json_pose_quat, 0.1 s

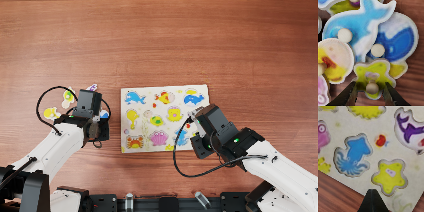R 189 -94 58, 26 28 -92, 46 -88 -14, 0. L 231 225 22, 22 6 -97, 8 -100 -4, 28. Camera 12 19 880, 33 0 -94, -2 -100 -1
{"right": {"position": [0.189, -0.094, 0.058], "rotation": [0.109, -0.956, -0.221, -0.161], "gripper": 0.000}, "left": {"position": [0.231, 0.225, 0.022], "rotation": [0.024, -0.993, -0.036, -0.112], "gripper": 0.028}}

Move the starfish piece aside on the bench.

{"right": {"position": [0.189, -0.108, 0.058], "rotation": [0.111, -0.927, -0.301, -0.193]}, "left": {"position": [0.234, 0.224, 0.024], "rotation": [0.022, -0.992, -0.035, -0.116], "gripper": 0.027}}
